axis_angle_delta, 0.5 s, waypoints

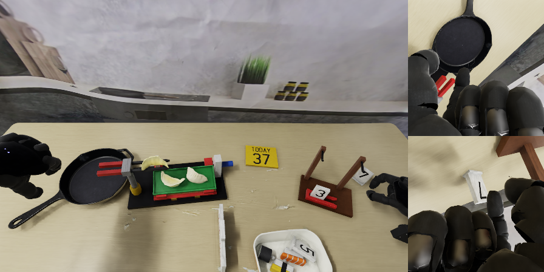R 485 -474 70, 56 57 -61, -72 69 -1, 12, tips -32 -153 182, -17 -166 180, -26 -129 97, -21 -133 86, 2 -125 79. L 413 332 222, 0 8 -100, 100 0 0, 33, tips -39 128 201, -18 166 196, -20 121 110, -9 124 99, -1 121 84. Camera 163 -12 615, 70 1 -72, 0 -100 -1

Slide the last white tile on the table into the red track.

right position: 2.5 -5.8 0.8; rotation: 0.01 -0.05 -1.00 15.7; gripper: 2.6; thumb: -0.5 0.5 0.2; index: -0.4 -0.7 0.4
left position: 0.0 0.0 0.0; gripper: 3.3; thumb: 0.0 -0.1 0.0; index: 0.0 0.1 0.0
